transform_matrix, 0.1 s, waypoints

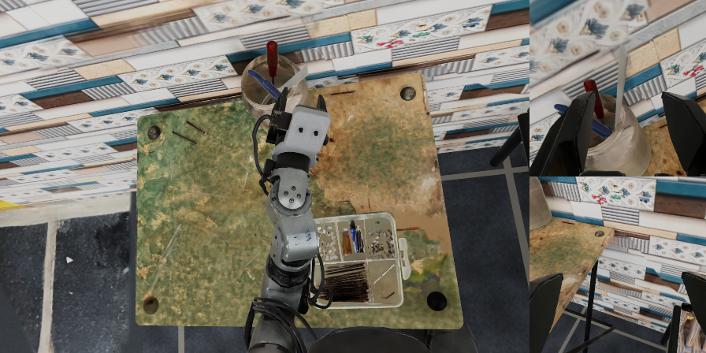R 243 -274 192, 87 40 -28, 40 -92 -6, 82. L 429 90 255, 97 -13 -22, -21 -89 -40, 49. Camera 147 -5 870, 25 24 -94, -2 -97 -25
right matrix: 0.282 0.398 0.873 0.243 0.065 -0.916 0.396 -0.274 0.957 -0.055 -0.284 0.192; gripper: 0.082
left matrix: 0.140 -0.213 0.967 0.429 -0.434 -0.891 -0.133 0.090 0.890 -0.401 -0.217 0.255; gripper: 0.049

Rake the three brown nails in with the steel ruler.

left matrix: 0.113 -0.210 0.971 0.430 -0.436 -0.889 -0.141 0.087 0.893 -0.408 -0.192 0.265; gripper: 0.048
